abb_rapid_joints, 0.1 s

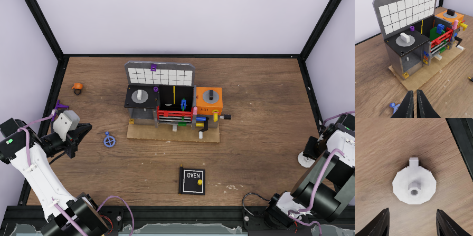R joints -41 80 48 -46 -2 -11, 206 -469 71, 18 -12 -98, -49 -87 2, 44. L joints 41 59 58 -81 67 80, 213 288 267, 66 -65 -37, -70 -72 0, 2. Camera -178 25 979, 51 -1 -86, 0 -100 1
T_ROB_R: MoveAbsJ [-41.3,80.3,48.2,-45.7,-1.6,-11.5], vmax, fine, tool0;
T_ROB_R: g_MoveTo 43.5;
T_ROB_L: MoveAbsJ [40.9,58.8,58.1,-80.6,67.1,80.2], vmax, fine, tool0;
T_ROB_L: g_MoveTo 2.5;

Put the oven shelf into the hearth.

T_ROB_R: MoveAbsJ [-41.3,81.6,47.0,-43.4,-1.7,-11.6], vmax, fine, tool0;
T_ROB_R: g_MoveTo 43.4;
T_ROB_L: g_MoveTo 1.8;
